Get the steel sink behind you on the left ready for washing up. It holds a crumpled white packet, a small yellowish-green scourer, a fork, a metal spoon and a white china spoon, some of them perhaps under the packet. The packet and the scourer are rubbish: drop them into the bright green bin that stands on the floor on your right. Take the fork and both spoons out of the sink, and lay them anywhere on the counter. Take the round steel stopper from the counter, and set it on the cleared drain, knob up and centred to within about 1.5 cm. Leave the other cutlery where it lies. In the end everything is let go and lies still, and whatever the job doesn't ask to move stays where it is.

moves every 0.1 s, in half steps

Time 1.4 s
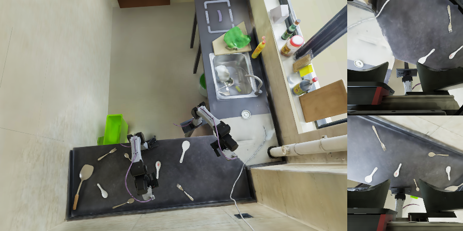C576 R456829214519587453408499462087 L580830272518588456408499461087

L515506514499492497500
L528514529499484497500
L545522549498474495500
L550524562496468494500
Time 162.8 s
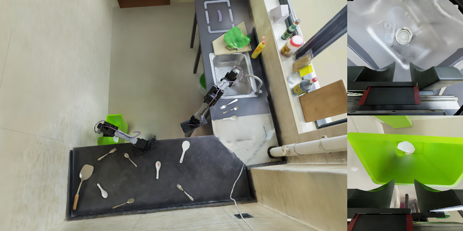C576 R335993328475597499501501600059 L623899430539577550579500439043

R472358513504500506500
R456336521505500512500
R463376517505500512500
R478428509505500509500
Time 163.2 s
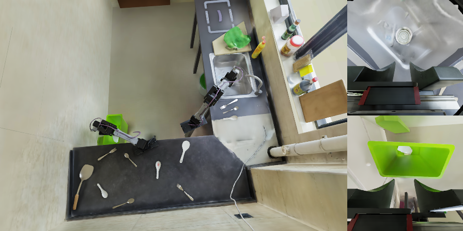C576 R330974330472596501501499600059 L623899430539577550579500439043

R497470501
R506484496
R497480501
R495480502
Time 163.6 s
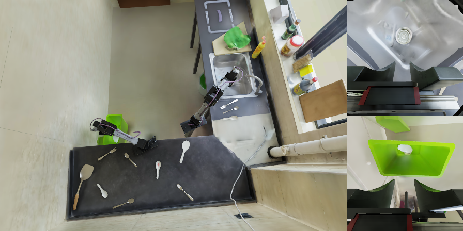C576 R332974330473596501501500600059 L623899430539577550579500439043

R490478502
R486478506
R484480506
R489488504
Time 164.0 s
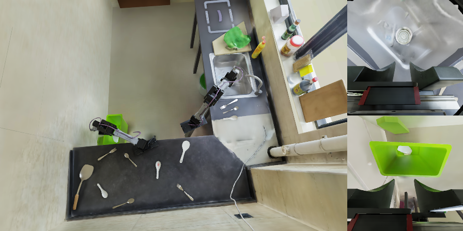C576 R330971330471596501502499600059 L623899430539577550579500439043

hold
R504504497
R504504497
R503504499
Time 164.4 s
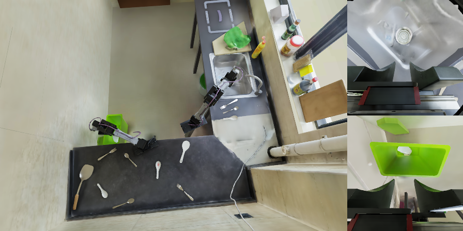C576 R330971330471596502502499600059 L623899430539577550579500439043

hold
hold
hold
hold
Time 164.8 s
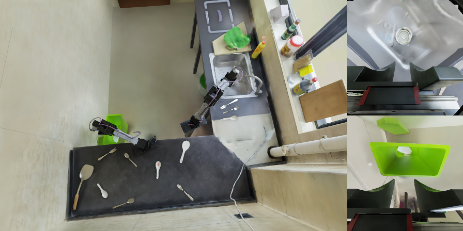C576 R330971330471596502502499600059 L623899430539577550579500439043

hold
hold
hold
hold
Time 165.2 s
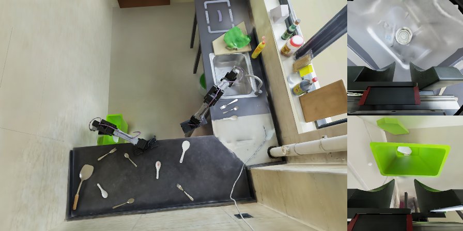C576 R330971330471596502502499600059 L623899430539577550579500439043

done
